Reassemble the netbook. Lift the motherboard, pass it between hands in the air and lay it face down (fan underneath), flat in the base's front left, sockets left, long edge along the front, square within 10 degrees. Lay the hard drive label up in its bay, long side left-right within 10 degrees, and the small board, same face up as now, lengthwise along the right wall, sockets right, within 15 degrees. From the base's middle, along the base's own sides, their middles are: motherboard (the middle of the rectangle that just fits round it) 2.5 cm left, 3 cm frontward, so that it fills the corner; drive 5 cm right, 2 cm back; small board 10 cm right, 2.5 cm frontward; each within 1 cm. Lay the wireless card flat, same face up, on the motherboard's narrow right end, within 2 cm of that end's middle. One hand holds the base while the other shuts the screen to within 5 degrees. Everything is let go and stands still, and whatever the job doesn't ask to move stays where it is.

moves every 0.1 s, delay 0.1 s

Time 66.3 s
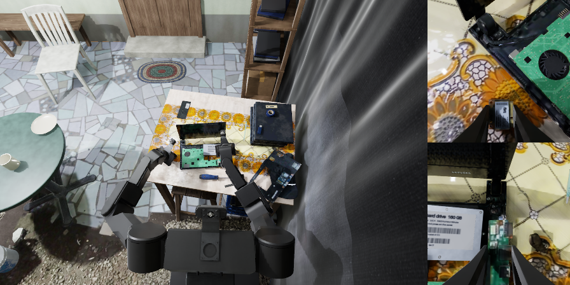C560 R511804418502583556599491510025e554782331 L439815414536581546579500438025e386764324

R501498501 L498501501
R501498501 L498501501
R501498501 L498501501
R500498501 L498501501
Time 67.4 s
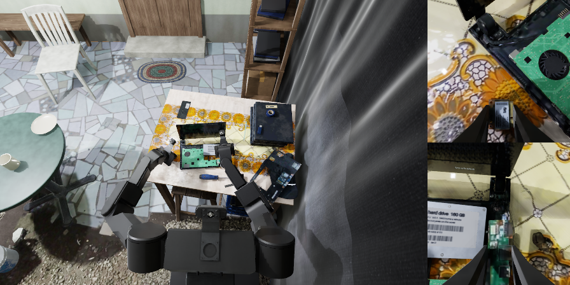C560 R510805419503585553599490511025e555781333 L439815414536581546579500438025e386764324

R500508502497501499490 L498501501
R499511500497500500490 L498501501
R499511500497500500490e501496505 L498500501
R497506500e501495505 L498501501
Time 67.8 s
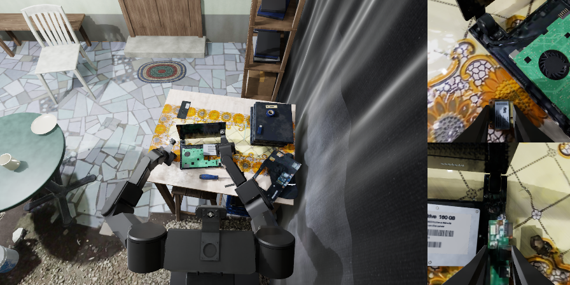C560 R511808420503587549599490511025e555779335 L439815414536581546579500438025e386764324

R499504502 L498501501
R502508501 L498501501
R502510499 L498501501
R501508498 L498501501
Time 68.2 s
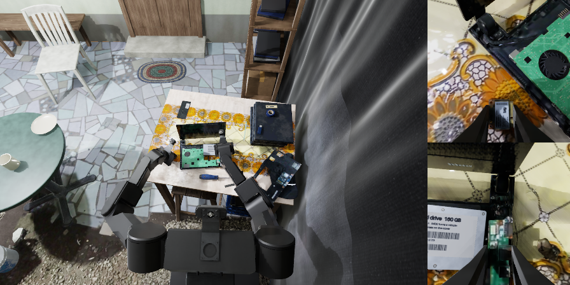C560 R510809421503587549599490512025e555778336 L439815414536581546579500438025e386764324

R500506497 L498501501
R500506497 L498501501
R500506497 L498500501
R500504498 L498501501
R500503499 L498500501
R499503499 L498501501
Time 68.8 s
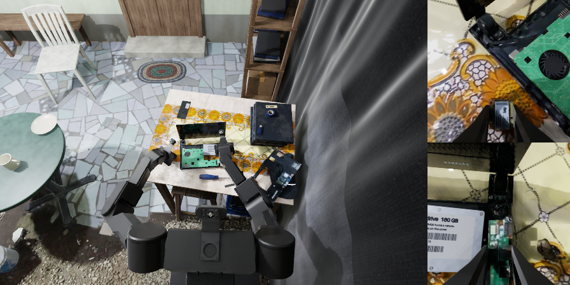C560 R510809421503587549599490512025e555778336 L439815414536581546579500438025e386764324

R500502499 L498501501
R499501499 L498500501
L498500501
L498501501
L498500501
L498500501
R500500499499500500514 L498501501
R500500500499500500511 L498500501
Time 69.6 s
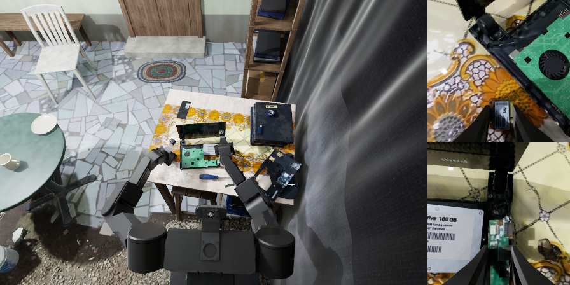C560 R511810420504587549599489512025e555778336 L439815414536581546579500438025e386764324

R500499500500500500510 L498501501
L498501501
L498500501
L498501501
